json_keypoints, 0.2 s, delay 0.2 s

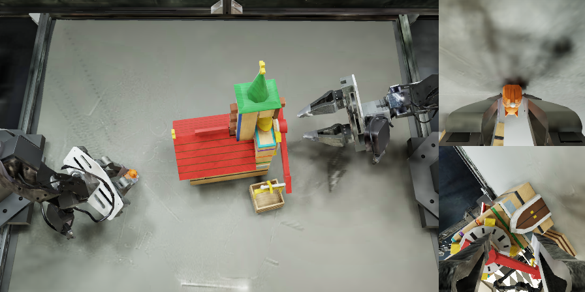R 92 -155 86, -10 94 -33, -52 -33 -79, 44. L 4 197 19, 34 -36 -87, 72 69 0, 22. Camera -267 12 839, 38 0 -92, 1 -100 0
{"right": {"points": [104.7, -267.1, 126.0, 108.9, -143.7, 111.7, 75.4, -165.3, 61.1]}, "left": {"points": [-37.4, 240.7, 122.8, 18.9, 211.5, 18.8, -11.3, 182.8, 18.9]}}

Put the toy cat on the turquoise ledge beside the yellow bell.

{"right": {"points": [104.8, -267.2, 126.1, 105.8, -143.6, 114.1, 75.9, -165.0, 61.8]}, "left": {"points": [-40.0, 236.1, 135.9, 7.1, 197.0, 32.2, -7.5, 183.3, 32.7]}}
